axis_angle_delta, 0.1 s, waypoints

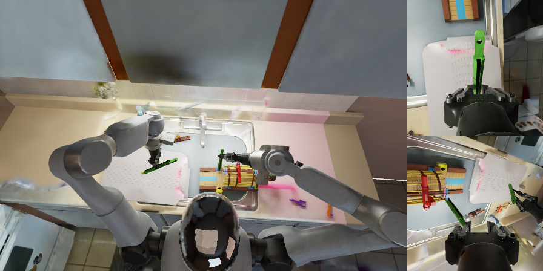R 374 -51 293, 37 63 -68, -25 78 57, 37. L 356 256 178, -16 5 -99, -98 7 16, 19. Camera -95 11 1228, 52 3 -85, 6 -100 1

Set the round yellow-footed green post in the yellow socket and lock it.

right position: -0.7 2.2 0.5; rotation: -0.01 -0.49 0.87 8.6; gripper: 3.8
left position: -1.2 -4.8 0.4; rotation: -0.81 0.43 0.39 7.1; gripper: 0.0
